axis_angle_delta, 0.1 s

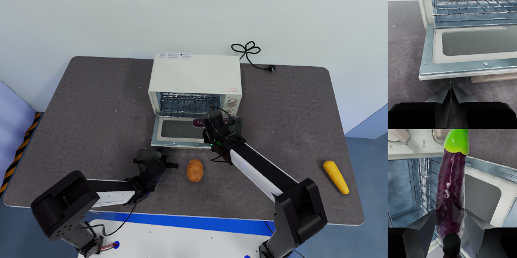R 436 -78 128, 71 18 -68, -68 -7 -73, 37. L 349 107 39, 89 -7 -46, -8 -100 0, 2. Camera 18 -46 865, 47 3 -88, 6 -100 0

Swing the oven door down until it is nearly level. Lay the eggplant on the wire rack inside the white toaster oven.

right position: 1.6 2.5 0.4; rotation: 0.03 -0.75 -0.66 4.7; gripper: 2.4
left position: 0.0 0.1 -0.2; rotation: 0.87 0.46 -0.19 0.6; gripper: 0.2
